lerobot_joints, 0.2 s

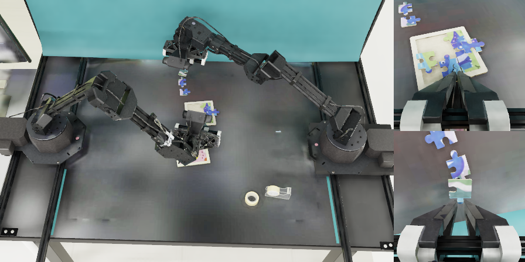R joints -32 67 -74 0 94 -107, 317 53 45, 2 3 -100, 24 97 4, 7. L joints -13 46 4 -107 -72 42, 86 -17 16, 89 -18 -42, -19 -98 3, 0. Camera -773 -23 1254, 56 1 -83, 3 -100 0
{"right_j1.pos": -32.1, "right_j2.pos": 67.3, "right_j3.pos": -73.9, "right_j4.pos": 0.2, "right_j5.pos": 94.4, "right_j6.pos": -107.4, "right_grip.pos": 11, "left_j1.pos": -12.7, "left_j2.pos": 45.8, "left_j3.pos": 3.7, "left_j4.pos": -107.2, "left_j5.pos": -71.6, "left_j6.pos": 41.6, "left_grip.pos": 0}

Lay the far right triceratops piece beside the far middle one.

{"right_j1.pos": -32.1, "right_j2.pos": 66.6, "right_j3.pos": -72.1, "right_j4.pos": 0.0, "right_j5.pos": 93.4, "right_j6.pos": -107.5, "right_grip.pos": 0, "left_j1.pos": -12.9, "left_j2.pos": 46.3, "left_j3.pos": 4.7, "left_j4.pos": -108.4, "left_j5.pos": -70.7, "left_j6.pos": 41.6, "left_grip.pos": 0}
